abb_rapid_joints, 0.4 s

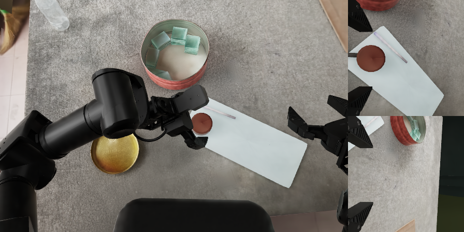R joints 28 -11 -33 -155 -5 68 43, 372 -336 157, 77 23 -60, 28 -96 -1, 108. L joints -42 30 -54 -124 57 84 2, 337 -54 72, 16 -48 -86, -95 -31 0, 108. Camera 143 1 854, 26 3 -96, 1 -100 -3
T_ROB_R: MoveAbsJ [28.2,-10.9,-33.5,-154.6,-5.1,68.0,42.9], vmax, fine, tool0;
T_ROB_R: g_MoveTo 107.8;
T_ROB_L: MoveAbsJ [-42.3,30.4,-53.5,-124.3,56.6,84.3,2.3], vmax, fine, tool0;
T_ROB_L: g_MoveTo 107.8;

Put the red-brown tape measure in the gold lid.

T_ROB_L: MoveAbsJ [-44.5,32.3,-62.7,-119.2,54.4,74.5,2.0], vmax, fine, tool0;
T_ROB_L: g_MoveTo 87.9;
